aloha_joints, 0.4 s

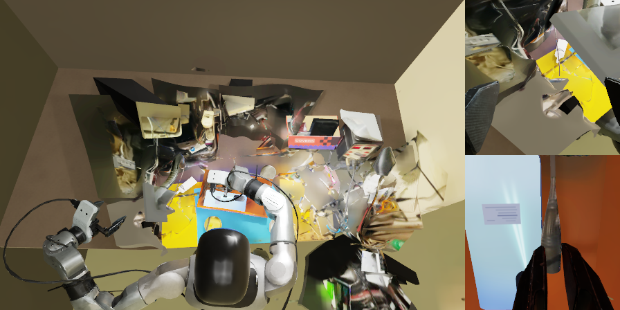R joints -88 -14 87 36 49 47 40, 317 22 37, 3 25 -97, 99 -12 0, 11. L joints 56 69 90 -4 -47 43 -83, 160 348 261, 70 -42 -58, -48 -88 5, 82. Camera -12 -14 1113, 40 2 -92, 5 -100 0
[0.975, 1.202, 1.570, -0.064, -0.821, 0.754, -1.445, 1.00, -1.534, -0.251, 1.511, 0.624, 0.847, 0.816, 0.705, 0.14]

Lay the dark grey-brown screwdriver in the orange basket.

[0.975, 1.202, 1.570, -0.064, -0.821, 0.754, -1.445, 1.00, -1.514, -0.237, 1.519, 0.653, 0.836, 0.784, 0.710, 0.00]
